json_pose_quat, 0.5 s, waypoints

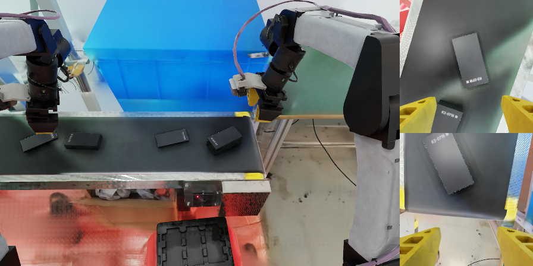R 406 -185 97, -8 27 -96, 99 11 -5, 59. L 393 372 84, -8 38 -92, 94 32 5, 68. Camera -53 -5 577, 62 -4 -78, -4 -100 3
{"right": {"position": [0.406, -0.185, 0.097], "rotation": [0.120, -0.664, -0.734, -0.072], "gripper": 0.059}, "left": {"position": [0.393, 0.372, 0.084], "rotation": [0.146, -0.565, -0.801, -0.134], "gripper": 0.068}}

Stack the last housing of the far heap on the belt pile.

{"right": {"position": [0.420, -0.233, 0.131], "rotation": [0.108, -0.734, -0.661, -0.111], "gripper": 0.058}, "left": {"position": [0.393, 0.405, 0.082], "rotation": [0.125, -0.496, -0.854, -0.095]}}
